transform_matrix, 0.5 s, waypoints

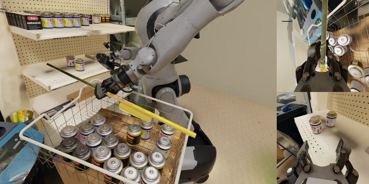R 395 -318 -234, 97 20 -16, 21 -98 2, 94. L 321 429 -168, 80 1 -60, -49 -57 -66, 10. Camera 263 1015 156, -16 -87 -46, -99 14 7
right matrix: 0.149 0.208 0.967 0.395 0.053 -0.978 0.203 -0.318 0.987 0.021 -0.157 -0.234; gripper: 0.094
left matrix: 0.347 -0.486 0.802 0.321 -0.820 -0.572 0.008 0.429 0.455 -0.661 -0.597 -0.168; gripper: 0.010

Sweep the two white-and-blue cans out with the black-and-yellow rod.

right matrix: 0.125 0.105 0.987 0.430 0.037 -0.994 0.101 -0.273 0.991 0.023 -0.128 -0.242
left matrix: 0.391 -0.468 0.792 0.272 -0.780 -0.625 0.015 0.447 0.488 -0.624 -0.610 -0.184; gripper: 0.000
